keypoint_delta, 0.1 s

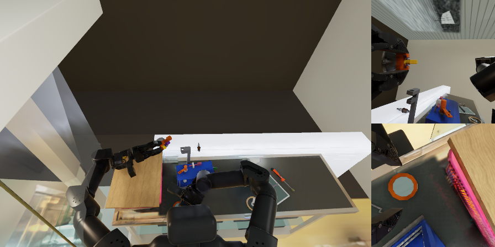R -13 1148 390, -26 96 11, 45 2 89, 92. L -127 865 632, 93 -14 34, 18 98 -9, 38. Camera 1179, 1 73 68, 100 -2 0

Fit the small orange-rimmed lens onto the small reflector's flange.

R497509502498500496503500503 L500500500493464503507537497
